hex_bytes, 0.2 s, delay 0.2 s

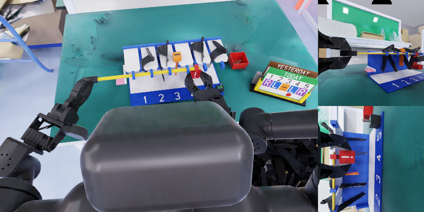R 143 669 519, -15 29 95, -99 0 -15, 41. L -258 633 458, 37 0 93, 0 100 0, 18. Camera 775, 0 87 50, 100 0 0

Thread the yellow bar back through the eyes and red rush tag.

800800800800800800FFF92A8048B3800800800FFF
